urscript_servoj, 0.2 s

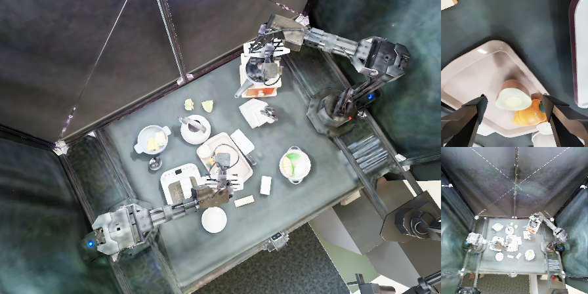R joints -53 -2 8 0 84 -116, 275 -261 205, 0 -1 -100, -45 -89 1, 49. L joints -11 12 20 22 55 -84, -10 73 56, 30 -15 -94, 50 87 2, 61. Camera -83 119 1127, 16 -10 -98, -49 -87 0
servoj([-0.9230, -0.0305, 0.1384, 0.0017, 1.4687, -2.0267]) # right
rq_move(50) # right
servoj([-0.1921, 0.2067, 0.3437, 0.3866, 0.9593, -1.4601]) # left
rq_move(0) # left

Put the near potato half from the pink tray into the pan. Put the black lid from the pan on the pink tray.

servoj([-0.9118, -0.0168, 0.2187, -0.0010, 1.3869, -2.0754]) # right
rq_move(54) # right
servoj([-0.1118, 0.2545, 0.3154, 0.3519, 0.9108, -1.3922]) # left
